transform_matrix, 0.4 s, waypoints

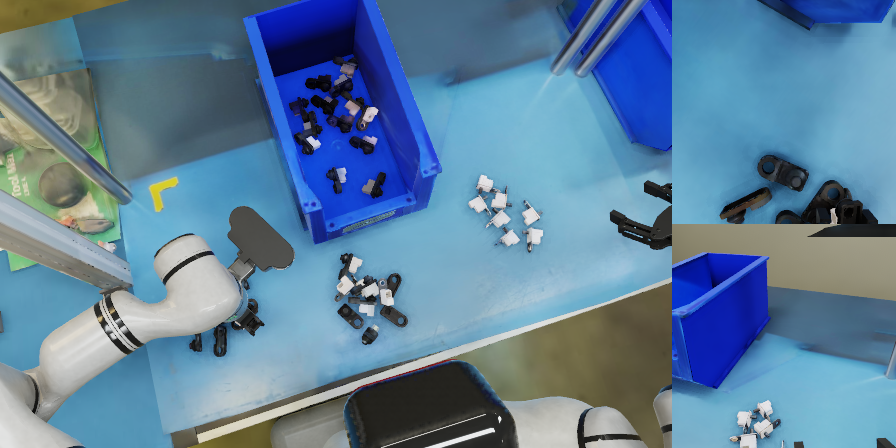R 236 -422 159, 76 29 -58, 36 -93 1, 62. L 276 158 33, 1 0 -100, -87 -48 0, 29. Camera 134 53 908, 26 -8 -96, -30 -95 0
right matrix: 0.541 0.361 0.760 0.236 0.219 -0.933 0.287 -0.422 0.812 0.011 -0.584 0.159; gripper: 0.062
left matrix: 0.485 -0.875 0.006 0.276 -0.875 -0.485 -0.002 0.158 0.004 -0.004 -1.000 0.033; gripper: 0.029

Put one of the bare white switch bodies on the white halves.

left matrix: 0.467 -0.884 0.001 0.276 -0.884 -0.467 -0.005 0.169 0.005 0.001 -1.000 0.071; gripper: 0.045
